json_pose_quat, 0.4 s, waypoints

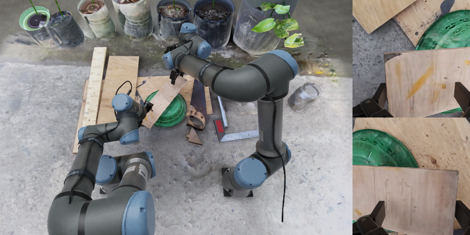R 545 9 103, -28 17 -94, 80 -50 -33, 88. L 301 162 101, 28 -18 -94, 80 -50 33, 88. Camera -196 4 1071, 46 0 -89, 2 -100 1
{"right": {"position": [0.545, 0.009, 0.103], "rotation": [0.147, -0.863, -0.476, 0.083], "gripper": 0.088}, "left": {"position": [0.301, 0.162, 0.101], "rotation": [0.147, 0.862, 0.478, 0.079], "gripper": 0.088}}

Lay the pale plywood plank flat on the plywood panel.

{"right": {"position": [0.544, 0.041, 0.102], "rotation": [0.148, -0.855, -0.489, 0.088]}, "left": {"position": [0.302, 0.182, 0.103], "rotation": [0.152, 0.855, 0.488, 0.083], "gripper": 0.087}}
